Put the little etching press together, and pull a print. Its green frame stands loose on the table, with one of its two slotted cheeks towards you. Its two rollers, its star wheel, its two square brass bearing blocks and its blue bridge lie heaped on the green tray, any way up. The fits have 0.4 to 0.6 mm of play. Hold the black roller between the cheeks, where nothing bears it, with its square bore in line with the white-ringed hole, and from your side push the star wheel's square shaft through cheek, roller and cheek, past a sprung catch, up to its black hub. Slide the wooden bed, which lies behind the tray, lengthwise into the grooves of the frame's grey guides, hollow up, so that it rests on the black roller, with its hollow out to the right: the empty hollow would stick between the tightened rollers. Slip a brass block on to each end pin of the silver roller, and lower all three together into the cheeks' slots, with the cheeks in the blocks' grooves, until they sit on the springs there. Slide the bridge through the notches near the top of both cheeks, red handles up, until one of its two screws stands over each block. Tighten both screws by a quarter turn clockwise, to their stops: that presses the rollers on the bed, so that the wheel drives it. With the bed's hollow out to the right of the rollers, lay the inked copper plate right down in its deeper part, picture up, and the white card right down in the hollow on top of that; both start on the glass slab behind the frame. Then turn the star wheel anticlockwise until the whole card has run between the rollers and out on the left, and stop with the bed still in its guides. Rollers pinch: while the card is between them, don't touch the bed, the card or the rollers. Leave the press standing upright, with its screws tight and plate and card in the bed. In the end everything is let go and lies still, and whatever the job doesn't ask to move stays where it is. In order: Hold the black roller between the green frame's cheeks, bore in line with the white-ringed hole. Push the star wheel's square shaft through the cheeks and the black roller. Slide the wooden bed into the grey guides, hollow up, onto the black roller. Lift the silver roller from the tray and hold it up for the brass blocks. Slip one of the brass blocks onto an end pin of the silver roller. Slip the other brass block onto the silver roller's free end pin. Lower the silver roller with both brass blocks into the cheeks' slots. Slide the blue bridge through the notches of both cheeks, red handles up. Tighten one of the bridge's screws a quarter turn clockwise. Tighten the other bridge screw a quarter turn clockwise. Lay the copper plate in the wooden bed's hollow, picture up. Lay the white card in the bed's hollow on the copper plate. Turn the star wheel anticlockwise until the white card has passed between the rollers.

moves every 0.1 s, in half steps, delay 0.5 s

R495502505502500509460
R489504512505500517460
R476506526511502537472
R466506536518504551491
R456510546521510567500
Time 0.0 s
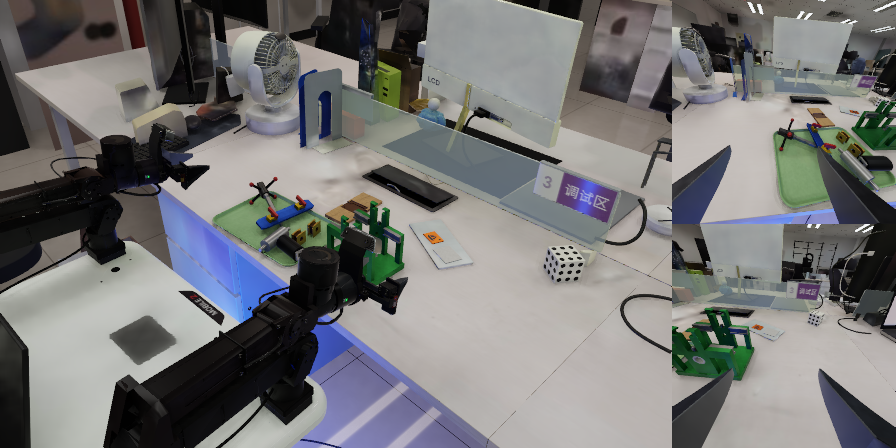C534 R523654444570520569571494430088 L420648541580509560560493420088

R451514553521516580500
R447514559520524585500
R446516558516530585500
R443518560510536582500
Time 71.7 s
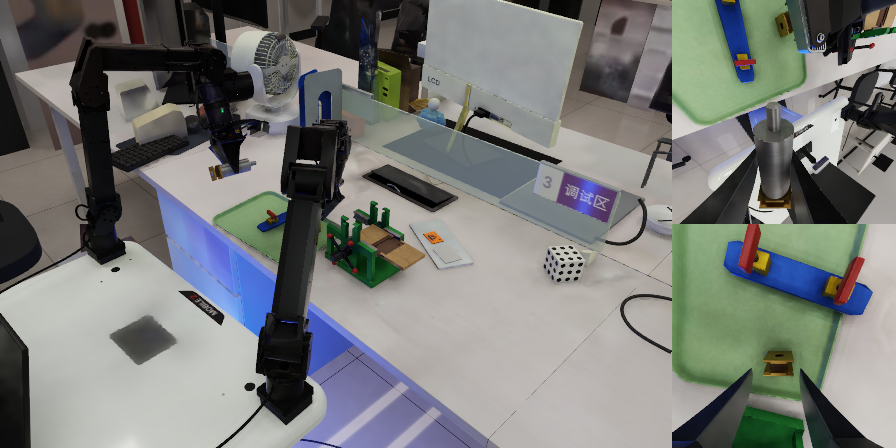C534 R488681520477596513553501585048 L444645522525587457546450426030

hold
hold
hold
R500502502502502498460
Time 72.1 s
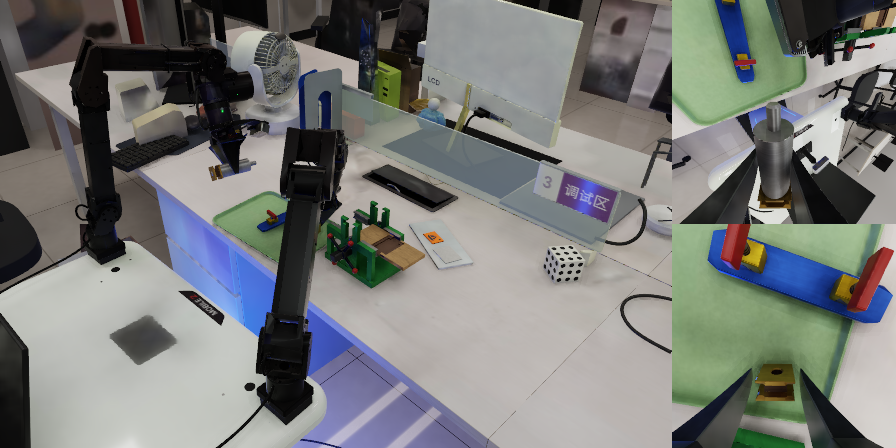C534 R488685521477596514553500585048 L444645522525587457546450426030

R500500500502500498460
R500498500500500500466
R502496500500500500469
R500496500500500498469
R500498500500500498469
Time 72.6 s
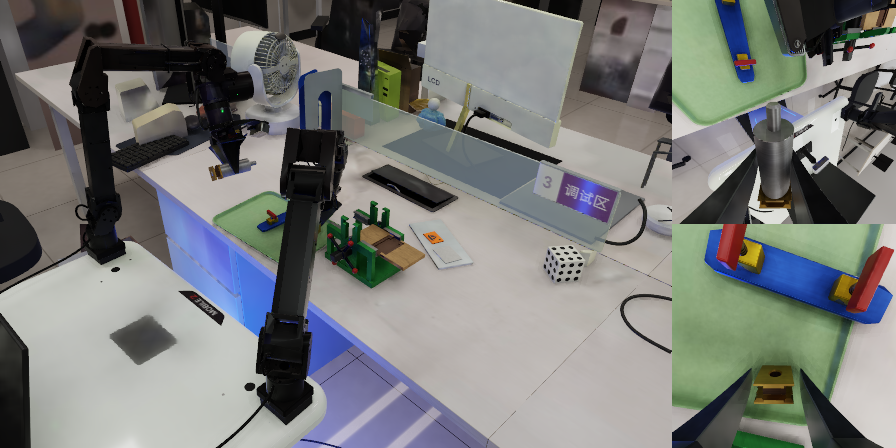C534 R487685521477596514554500584034 L444645522525587457546450426030

R502492500
R502484500
R502464500
R502444500
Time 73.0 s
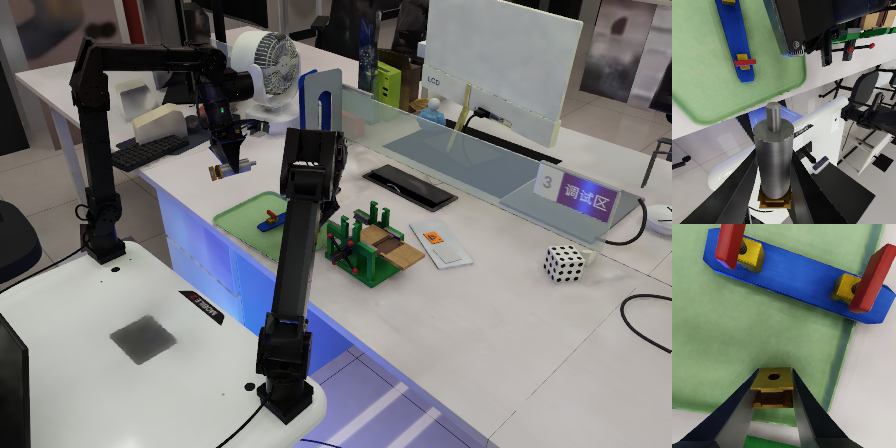C534 R487685521477596514554500584032 L444645522525587457546450426030

R502444500
R500456498
R501478496
R501490496
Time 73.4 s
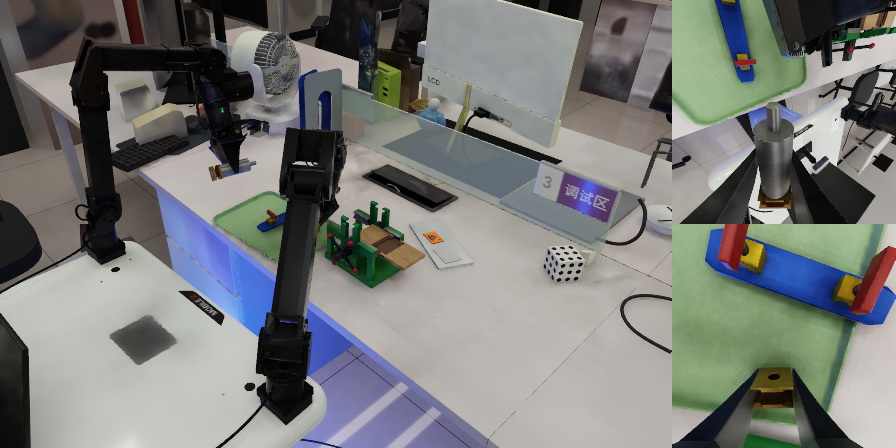C534 R487684521478597514553500585032 L444645522525587457546450426030

R500492498
R500492500
R500492500
R502492500
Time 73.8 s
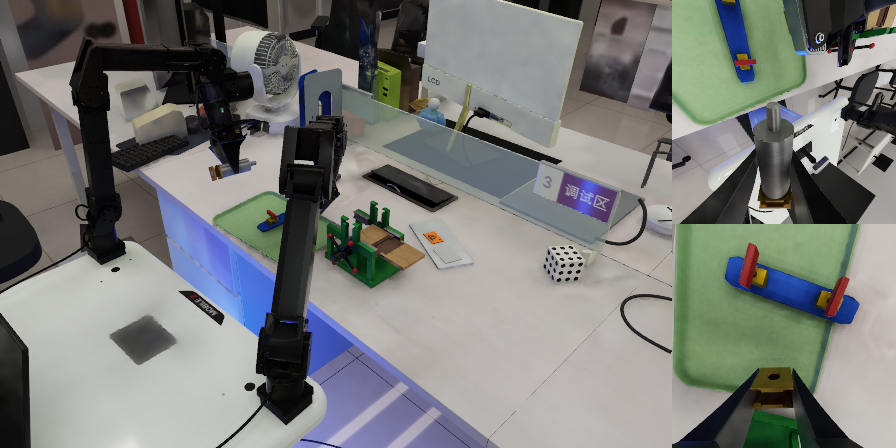C534 R487676522478596514554500584032 L444645522525587457546450426030

R502494500
hold
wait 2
R495494503507498504490
R491490506515494505490
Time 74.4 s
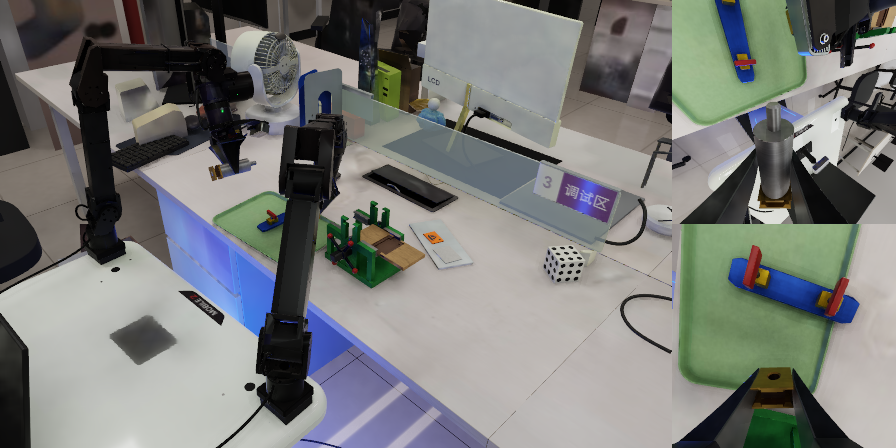C534 R487676521478596514554500584032 L444645522525587457546450426030

R478476518537486509490
R468464526556478513490
R458448538575468515490
R454438548587462513490
R452436547592458508490
R450432545593458504490
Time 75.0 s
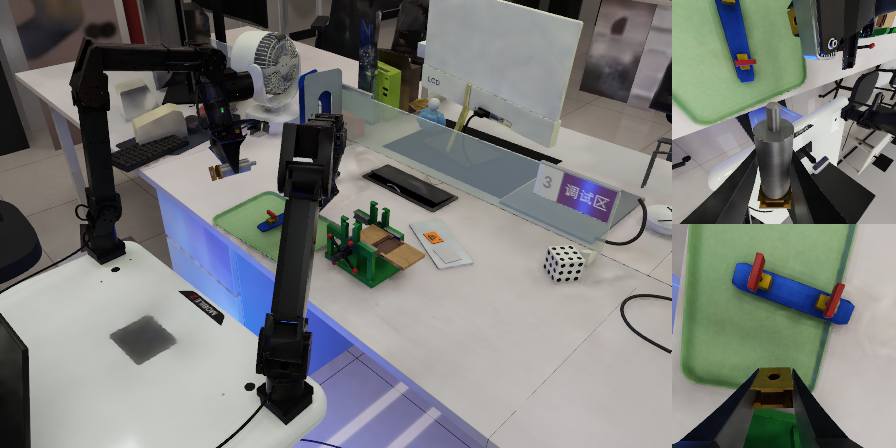C534 R486674521476595521552494585032 L444645522525587457546450426030

R451430543594456500490
R451428539596456497490
R450426535596456491490
R451426531596458487490
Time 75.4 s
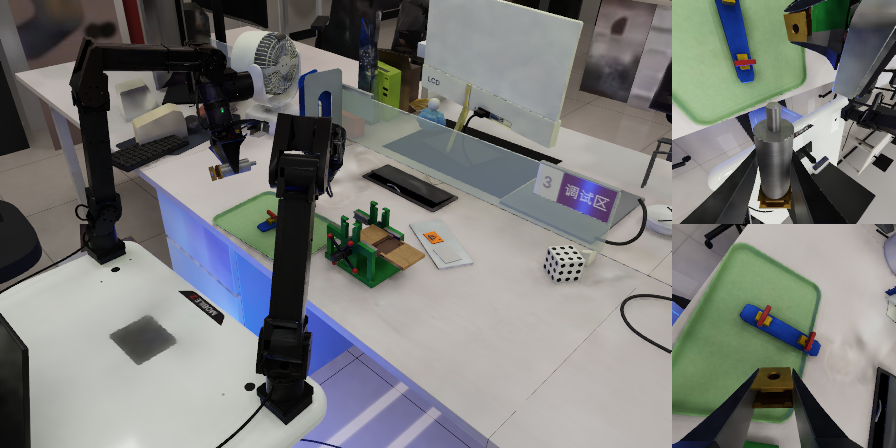C534 R478665526460573555537458583032 L444645522525587457546450426030

R452438525589460485490
R455448520581464483490
R458460508562474486490
R458466498549482487490
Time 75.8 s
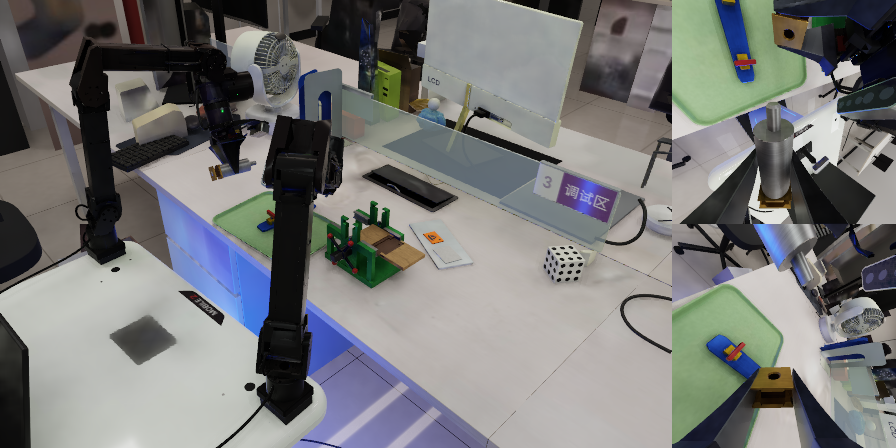C534 R470654533444537574518418554032 L444645522525587457546450426030

R463480491528490493490
R474494489515496497490
R487504491
R496500497
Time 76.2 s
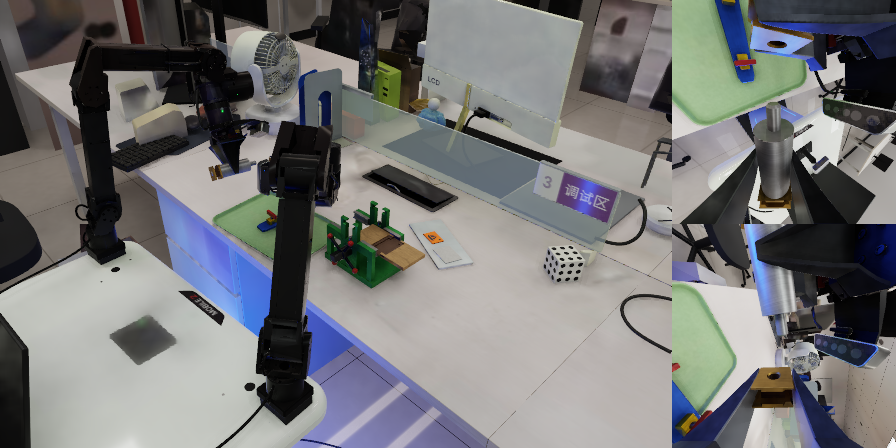C534 R462645537430507571503401513032 L444645522525587457546450426030

R500496500
hold
hold
R498500498502502500490
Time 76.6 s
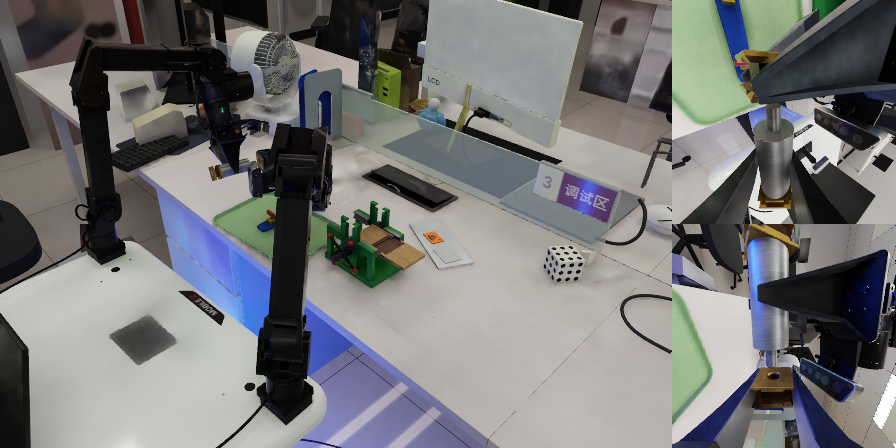C534 R456643535426502567501400503032 L444645522525587457546450426030

R495502495
R491500494
R489496494
R487496491
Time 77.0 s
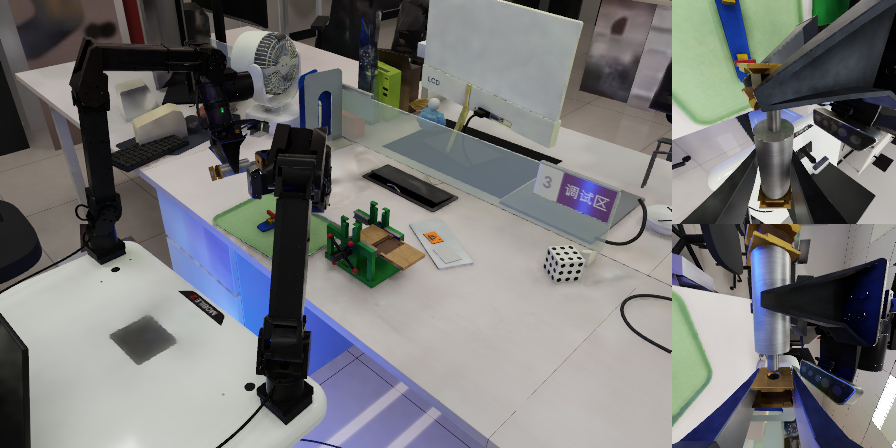C534 R456643535426501567500400501032 L444645522525587457546450426030

R485498491
R482498488
R478500487
R484500491
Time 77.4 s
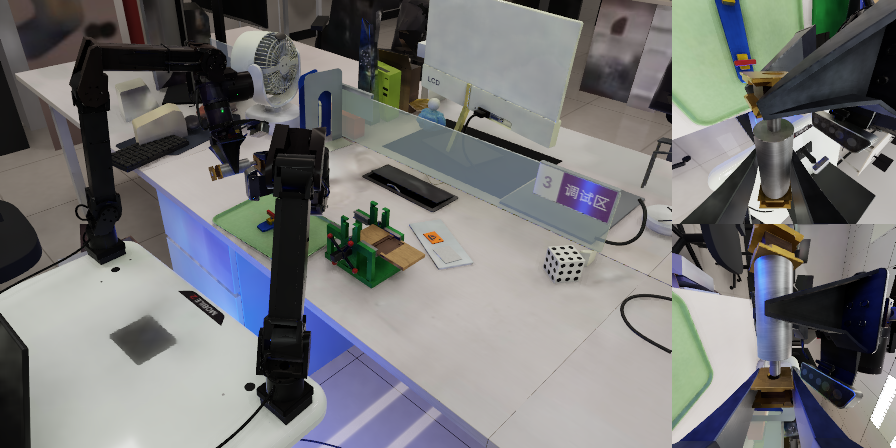C534 R455643534426501568500400501032 L444645522525587457546450426030

R493500495
hold
hold
hold
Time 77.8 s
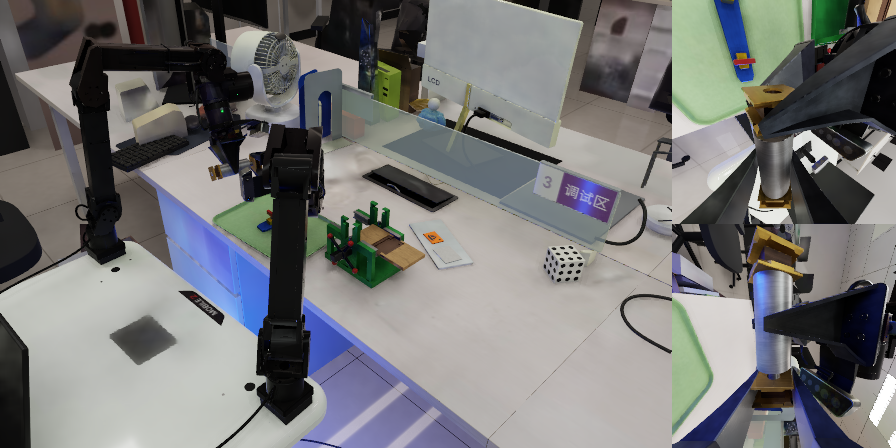C534 R452643532427501568500400501032 L444645522525587457546450427030

hold
R498500500500500502514
R498500500500500502512
R498498500500500502510
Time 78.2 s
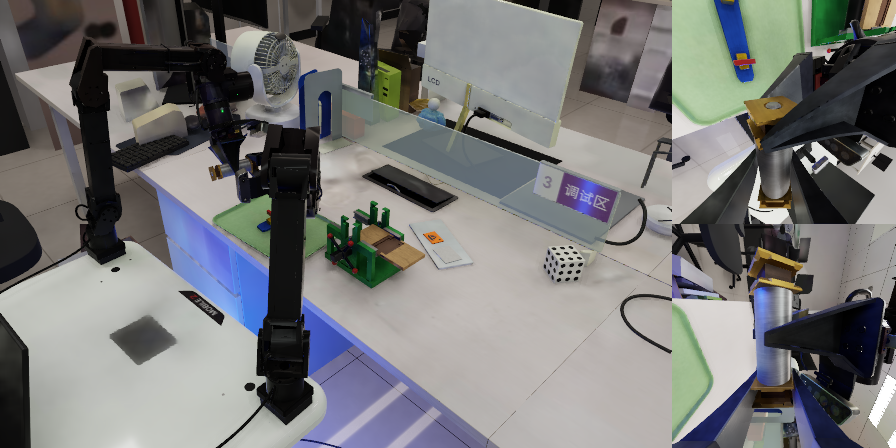C534 R451643532427501569500400501032 L444645522525587457546450427030

hold
hold
R502504500
R509504494
R515504487
